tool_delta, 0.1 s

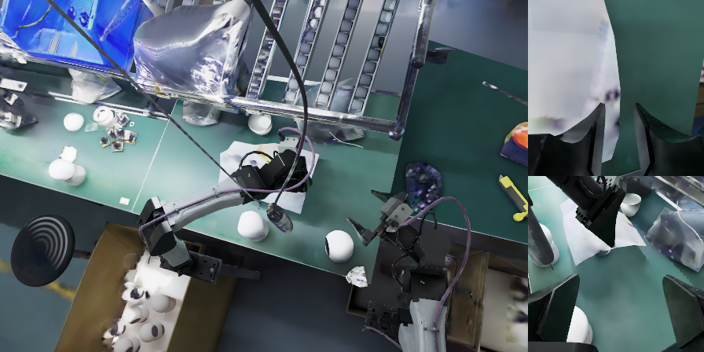R 41 883 198, -71 4 70, 70 0 71, 87. L -113 1009 316, 43 79 44, 90 -34 -28, 29. Camera 1259, -22 92 31, 97 23 0

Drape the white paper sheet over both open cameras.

R500500500500500500501 L510504486499501500501
